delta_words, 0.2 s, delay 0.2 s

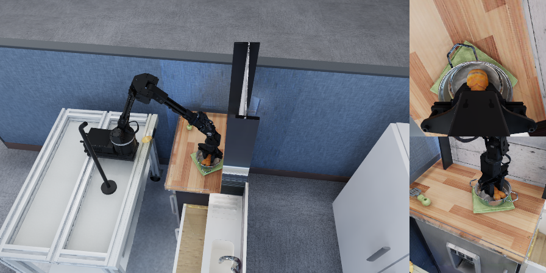R 24 995 686, -1 100 -1, 88 0 -47, 20. Camera 1028, 0 78 62, 100 0 0

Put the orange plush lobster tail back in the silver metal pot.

R left 2 down 7 away 2 tipaway 1 open 17
